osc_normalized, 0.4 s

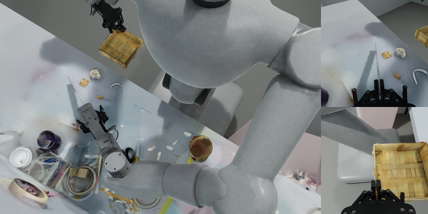R -75 -313 63, 3 70 -71, 100 -4 0, 2. L 252 -230 80, -39 -81 -43, -90 44 0, 2. Camera 356 102 952, -26 -15 -95, -50 86 0

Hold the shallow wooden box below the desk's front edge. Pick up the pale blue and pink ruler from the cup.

[0.000, 0.000, 0.000, 0.000, 0.000, 0.000, 1.00, 0.013, 0.025, -0.093, 0.156, -0.080, 0.001, 1.00]
